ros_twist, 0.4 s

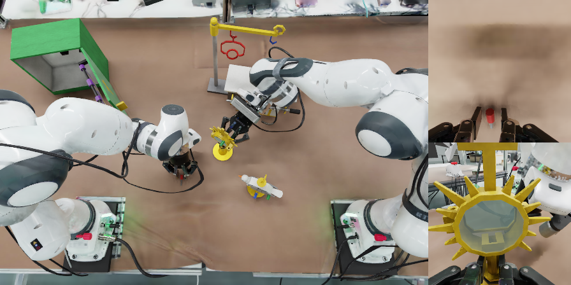R 277 14 110, -67 65 -35, 70 71 0, 17. L 166 183 15, -41 3 -91, -6 -100 -1, 26. Camera -38 26 1051, 32 2 -95, 0 -100 -2

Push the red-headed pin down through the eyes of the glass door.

right_twist: {linear: {x: 0.000, y: 0.000, z: 0.000}, angular: {x: 0.00, y: 0.00, z: 0.00}}
right_gripper: {position: 0.000}
left_twist: {linear: {x: 0.001, y: 0.001, z: 0.000}, angular: {x: 0.00, y: 0.00, z: 0.00}}
left_gripper: {position: 0.026}
